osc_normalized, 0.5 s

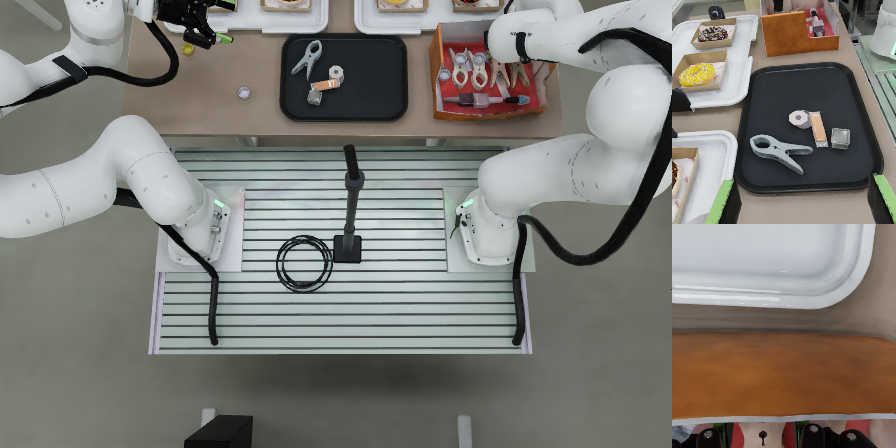R 396 -417 44, 13 0 -99, 3 -100 0, 43. L 352 251 216, -2 -90 -44, -100 2 0, 88. Camera -315 8 1108, 22 1 -98, 1 -100 -1

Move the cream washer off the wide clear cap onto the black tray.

[-0.005, 0.025, 0.456, 0.002, -0.001, 0.004, -0.13, 0.000, 0.000, 0.000, 0.000, 0.000, 0.000, -1.00]
